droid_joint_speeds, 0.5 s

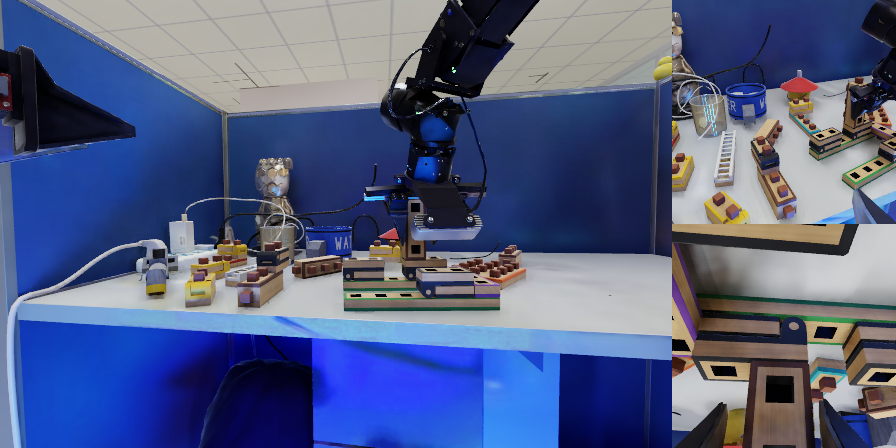R joints 26 104 75 -32 13 -161, 418 -144 84, 48 1 -88, -6 100 -2, 45. L joints -19 3 2 2 14 1, 217 190 193, 85 -53 1, -53 -85 0, 88. Camera -54 -23 124, 100 1 -4, 1 -100 -1

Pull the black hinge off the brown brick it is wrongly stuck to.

[0.00, -0.24, 0.23, -0.49, -0.10, 0.14, 0.48, 0.00, 0.00, 0.00, 0.00, 0.00, 0.00, 0.00]
